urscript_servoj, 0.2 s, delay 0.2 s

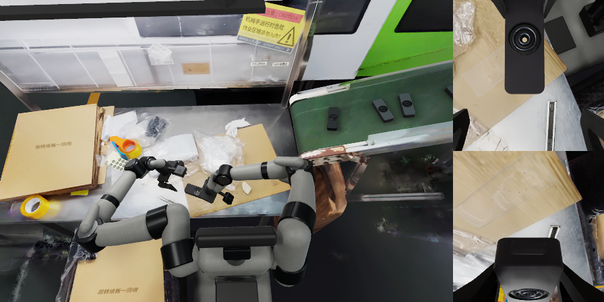R joints -65 15 -91 -99 -100 -42 -19, 315 121 158, 14 36 -92, -93 37 0, 43. L joints -9 80 -14 -120 11 -10 -79, 358 233 211, -19 -49 -85, -93 37 0, 89. Camera -130 16 1290, 51 0 -86, -2 -100 -1
servoj([-1.1418, 0.2611, -1.5807, -1.7311, -1.7495, -0.7411, -0.3382]) # right
rq_move(132) # right
servoj([-0.1500, 1.4041, -0.2425, -2.0875, 0.1856, -0.1742, -1.3791]) # left
rq_move(2) # left

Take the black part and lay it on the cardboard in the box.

servoj([-1.1412, 0.2456, -1.5768, -1.7181, -1.7550, -0.7439, -0.3258]) # right
rq_move(255) # right
servoj([-0.1567, 1.4037, -0.2437, -2.0937, 0.1893, -0.1630, -1.3791]) # left
rq_move(0) # left
